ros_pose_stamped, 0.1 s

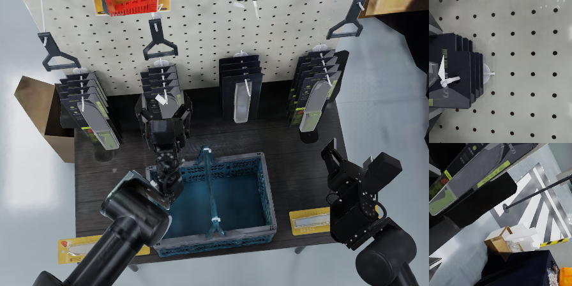R 507 -285 294, 85 -25 -46, -43 -84 -33, 90. L 656 116 357, 100 0 -9, 0 -100 2, 78. Camera 137 57 1412, 35 -4 -94, -10 -99 0
right_pose: {position: {x: 0.5074, y: -0.2845, z: 0.2935}, orientation: {x: -0.808, y: 0.282, z: -0.517, w: 0.026}}
right_gripper: {position: 0.0904}
left_pose: {position: {x: 0.6562, y: 0.1165, z: 0.3575}, orientation: {x: 0.738, y: 0.009, z: 0.674, w: 0.009}}
left_gripper: {position: 0.0781}

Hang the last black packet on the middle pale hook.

right_pose: {position: {x: 0.5076, y: -0.2846, z: 0.2934}, orientation: {x: -0.808, y: 0.281, z: -0.518, w: 0.025}}
right_gripper: {position: 0.0909}
left_pose: {position: {x: 0.6564, y: 0.1166, z: 0.3574}, orientation: {x: 0.738, y: 0.009, z: 0.675, w: 0.009}}
left_gripper: {position: 0.0692}
